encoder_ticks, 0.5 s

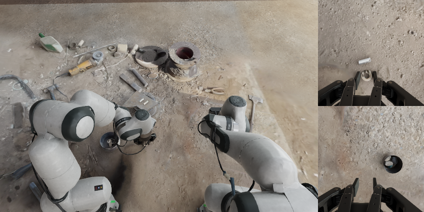R joints -8 -27 9 -164 8 135 -6, 333 -300 172, -3 3 -100, 0 -100 -3, 36. L joints 14 21 -37 -148 41 159 -79, 353 98 11, -3 3 -100, 31 -95 -3, 35. Camera -95 -26 1170, 53 4 -85, 4 -100 -2
1956,1744,2152,186,2136,3583,1978,36,2210,2292,1625,359,2514,3854,1148,35

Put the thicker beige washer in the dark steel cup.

1956,1744,2152,186,2136,3583,1978,37,2210,2292,1624,360,2510,3854,1150,0
